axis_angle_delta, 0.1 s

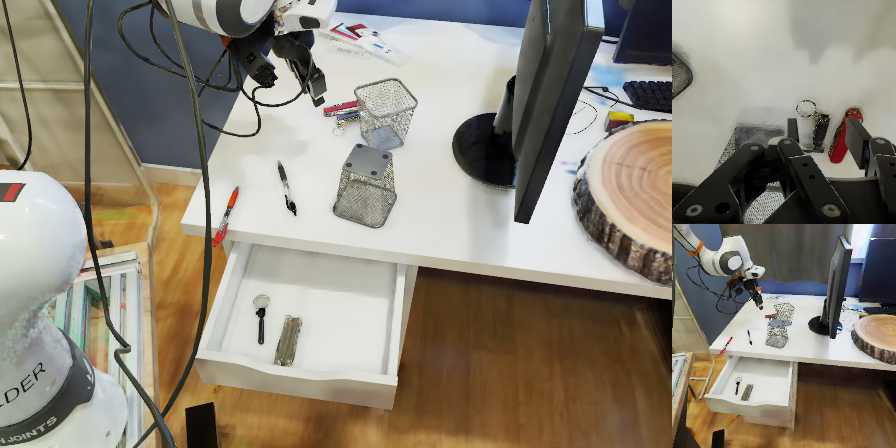R 415 516 116, 26 6 -96, -26 97 -1, 41. Camera 251 -308 745, 16 62 -77, 97 -25 0

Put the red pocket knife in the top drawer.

position: 4.1 6.8 -2.8; rotation: 0.08 -0.39 -0.92 10.1; gripper: 3.6
